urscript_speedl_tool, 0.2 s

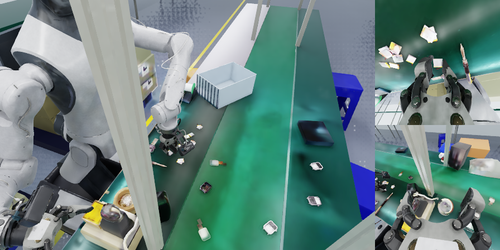R -228 513 190, 96 27 2, 1 2 -100, 121. L -84 765 657, 0 100 0, -72 0 -69, 20. Camera 803, 0 67 74, 100 0 0

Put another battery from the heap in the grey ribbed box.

speedl(in_tool([0.000, 0.000, 0.000, 0.00, 0.00, 0.00]), a=5) # right
rq_move(0) # right
speedl(in_tool([-0.001, -0.002, -0.003, 0.00, 0.00, 0.00]), a=5) # left
rq_move(255) # left
